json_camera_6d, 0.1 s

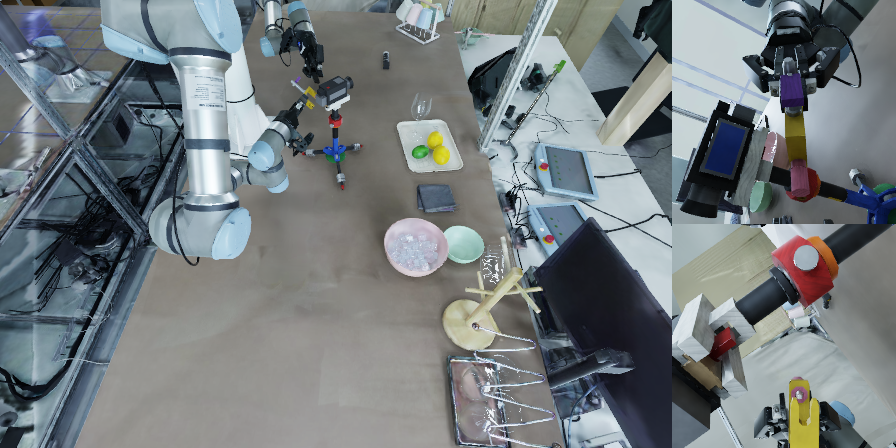R -112 -424 1186, 36 -75 55, -54 31 78, 18. L -65 -535 1264, 28 93 -24, -46 35 81, 30. Camera 1009, 0 -58 -82
{"right": {"position": [-0.112, -0.424, 1.186], "rotation": [0.759, 0.579, 0.298, -0.544, 0.311, 0.779], "gripper": 0.018}, "left": {"position": [-0.065, -0.535, 1.264], "rotation": [-0.842, 0.113, -0.527, -0.463, 0.350, 0.815], "gripper": 0.030}}

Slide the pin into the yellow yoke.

{"right": {"position": [-0.112, -0.424, 1.186], "rotation": [0.760, 0.578, 0.298, -0.542, 0.310, 0.781], "gripper": 0.000}, "left": {"position": [-0.065, -0.533, 1.263], "rotation": [-0.843, 0.112, -0.527, -0.462, 0.351, 0.814], "gripper": 0.030}}
